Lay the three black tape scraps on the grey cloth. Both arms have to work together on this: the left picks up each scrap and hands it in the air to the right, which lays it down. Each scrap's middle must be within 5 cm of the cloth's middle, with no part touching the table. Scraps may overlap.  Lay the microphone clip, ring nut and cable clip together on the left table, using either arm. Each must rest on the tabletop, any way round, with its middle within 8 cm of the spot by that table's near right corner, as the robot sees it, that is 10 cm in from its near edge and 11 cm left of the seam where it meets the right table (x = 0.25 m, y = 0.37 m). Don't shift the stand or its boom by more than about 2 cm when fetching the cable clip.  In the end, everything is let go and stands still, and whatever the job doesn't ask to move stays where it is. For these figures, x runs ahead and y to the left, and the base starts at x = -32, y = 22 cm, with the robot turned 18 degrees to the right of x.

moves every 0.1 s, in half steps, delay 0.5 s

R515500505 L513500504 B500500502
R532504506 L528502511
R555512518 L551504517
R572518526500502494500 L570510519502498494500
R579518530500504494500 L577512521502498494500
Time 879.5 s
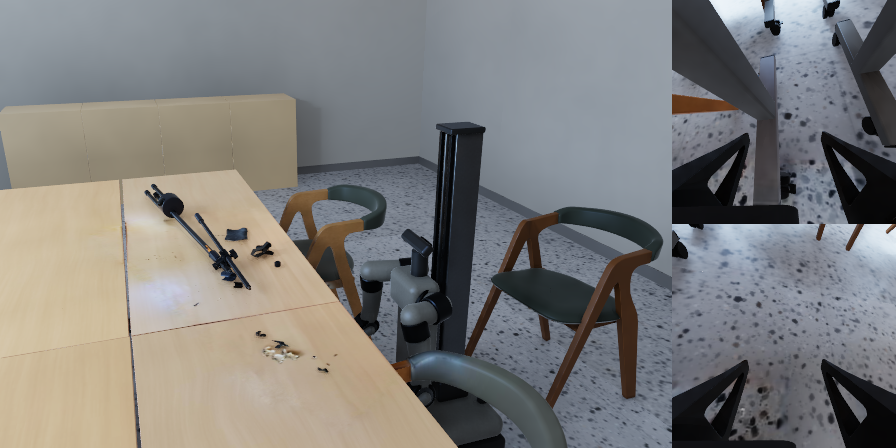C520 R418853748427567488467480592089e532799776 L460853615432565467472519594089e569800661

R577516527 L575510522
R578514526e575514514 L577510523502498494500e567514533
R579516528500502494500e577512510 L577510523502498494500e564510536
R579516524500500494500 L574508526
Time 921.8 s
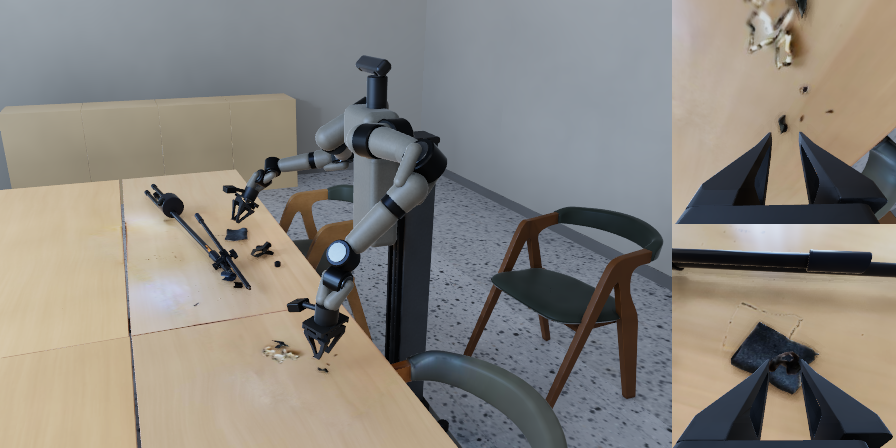C520 R402695790453582469445499584036e506625780 L491699558490599507563501577033e550583579

R498510499 L500510500
R497506501 L501508503
R496506501 L500506500
R497508501 L500506500
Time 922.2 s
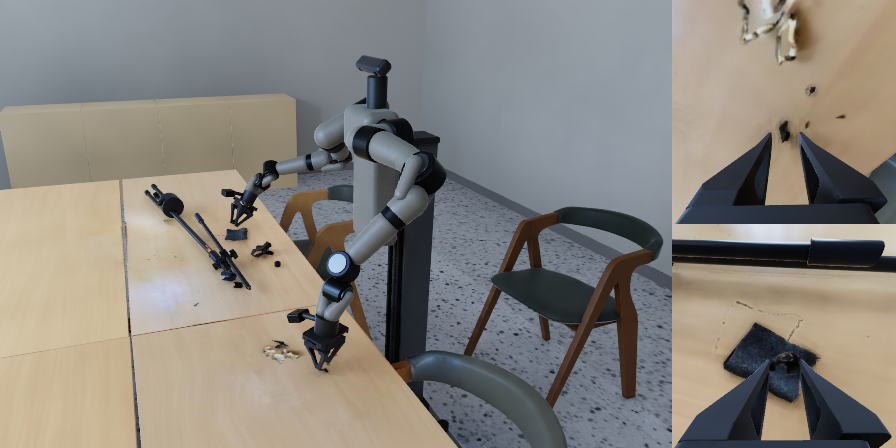C520 R401698790452582469445499584035e504625779 L491705558491599507563500578033e550590579

R500508500 L500504500
R497504501 L502504501500500500495
R497502501 L500504500500500500495
R497500501500500500515 L500504500500500500492
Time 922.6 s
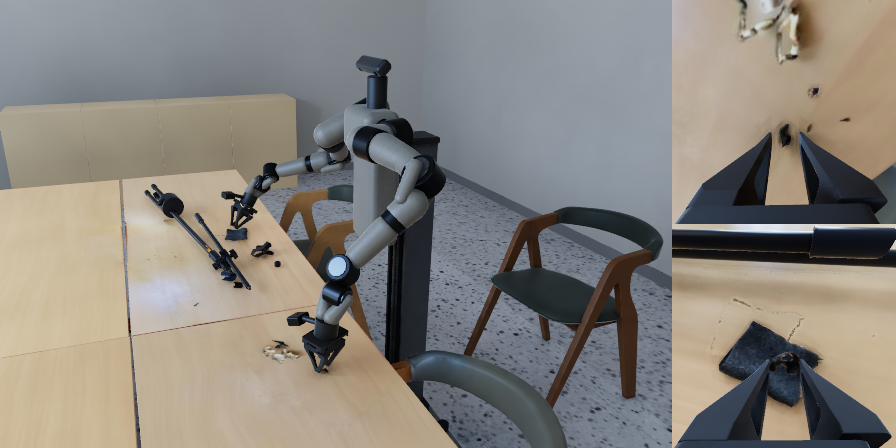C520 R401701790452582469445499584035e503626779 L491707558491599507563500578033e550592579

R498500499500500500515 L500504500500500500492
R498500499500500500510 L500502500500500500492
L501504498500500500492
L502504501500500500492
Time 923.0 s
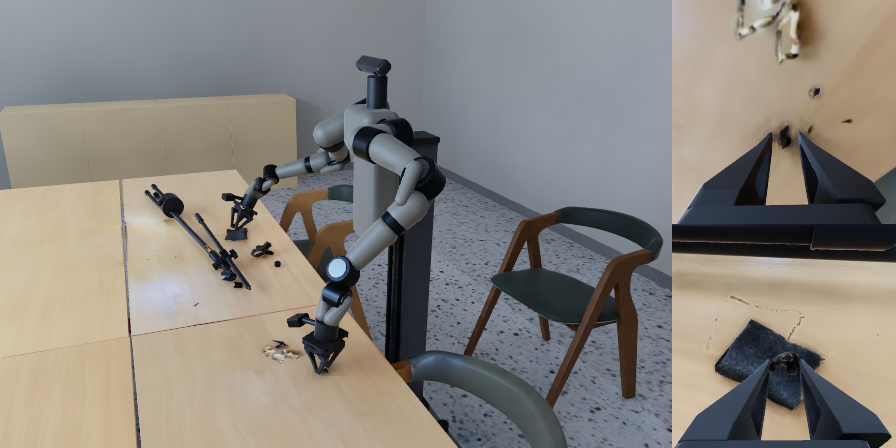C520 R401702790452582469445499584035e502626778 L491708558491599507563500578030e550593579

L502504501500500500493
L504502501498500499495
L504502501500500500495
L502500501500500500495
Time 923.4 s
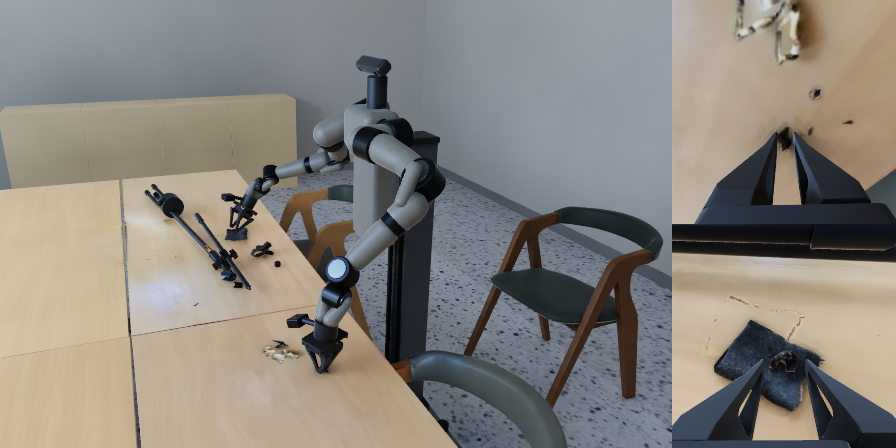C520 R401703790453583469445499584050e502626778 L490709558491599508563500577020e550594580

L502500501500500500506
hold
hold
R501484498 L501490504
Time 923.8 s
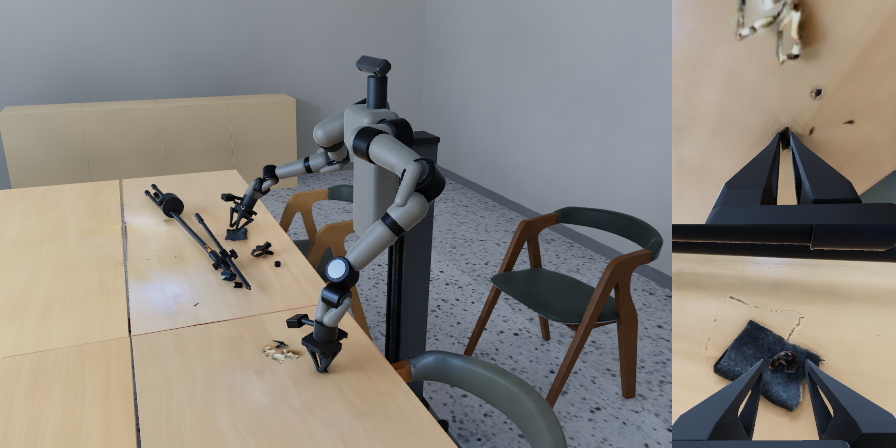C520 R401703790452582469445499584050e502626778 L490709558491599507563500577012e550594580

R503472497498500499500 L500480506501500503500
R511458485493500496507 L496464520506502506500
R520452473489498490507 L486450529509506511500
R526450458484494486500 L479444539510508514500
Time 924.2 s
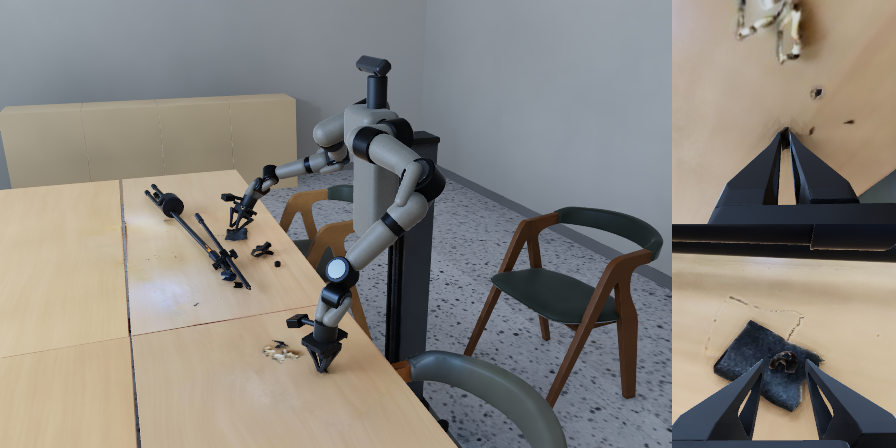C520 R401703790452582469445499584050e502626778 L490709558491599507563500577011e550593580

R532454454480496485500 L479448544512508515500
R536460449478496482500 L480458554516508516500
R537462447478494482500 L479466558516506516500
R534468442478494482500 L477472564516506516500
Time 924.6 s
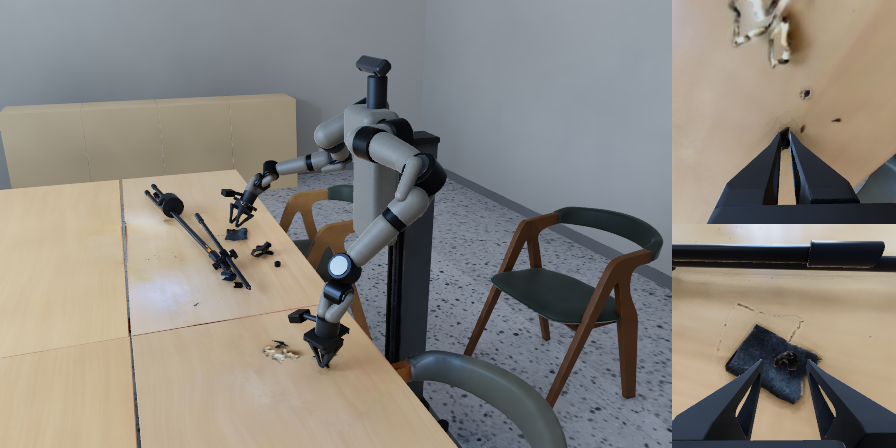C520 R401697788453582468446502584054e504626779 L491705561489599511564498577011e550589579

R531472439478496482500 L476476568515508518500
R533480433476496484500 L476476568515508518500
R535486432476496484500 L476476566518508516500
R533484433477496482500 L474474565518508516500
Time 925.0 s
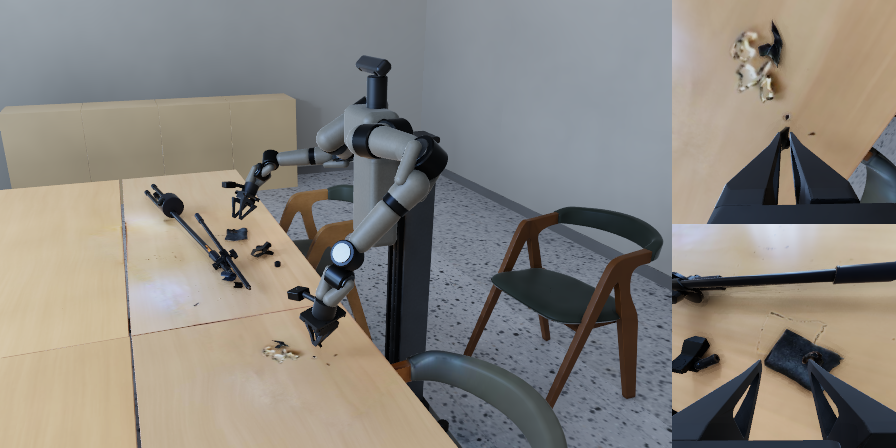C520 R407687780462581456445518581056e508624781 L486696571480596522569497573011e550580579

R533484431477494482500 L476476568516506516500
R531482430476494484500e501512492 L474476572518506516500
R533482427476496484500e502516488 L474476572518506516500
R530484430476496484500 L474476572518506516500
